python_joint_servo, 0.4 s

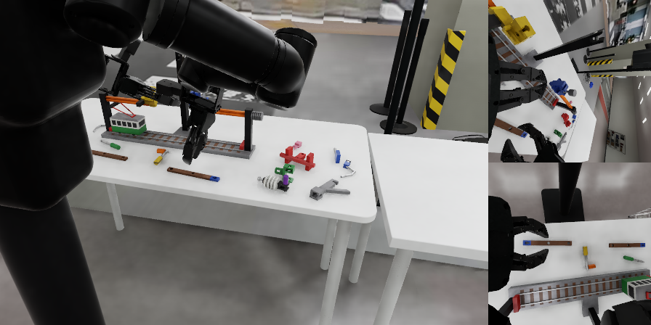R joints -48 -48 72 -113 -10 63 53, 409 -145 59, 4 26 -96, 99 -13 0, 32. L joints -50 36 -71 -97 64 27 8, 559 -43 172, 56 -67 -49, -76 -65 1, 0. Camera -420 -484 559, 84 19 -50, 22 -98 1
right.servo_j([-0.832, -0.836, 1.264, -1.977, -0.175, 1.107, 0.918])
right.gripper.move(0.032)
left.servo_j([-0.872, 0.635, -1.248, -1.690, 1.124, 0.464, 0.144])
left.gripper.move(0.000)

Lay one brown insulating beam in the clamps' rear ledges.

right.servo_j([-0.808, -0.811, 1.271, -1.942, -0.169, 1.087, 0.891])
right.gripper.move(0.033)
